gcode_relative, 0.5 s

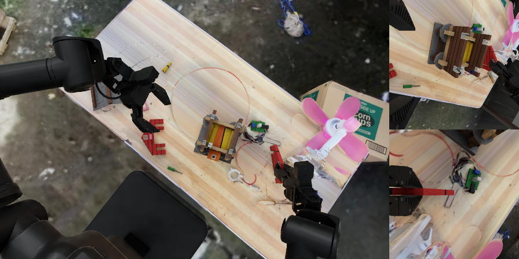R 559 -262 69, 36 34 -87, 70 -71 0, 12. L 416 175 203, 2 -68 -73, -88 -36 30, 108. Camera 342 -12 985, 14 11 -98, 62 -78 0

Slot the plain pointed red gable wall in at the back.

T1 G91 G1 X6.4 Y30.3 Z59.4 A-0.1 B-4.4 C4.0 S0.0
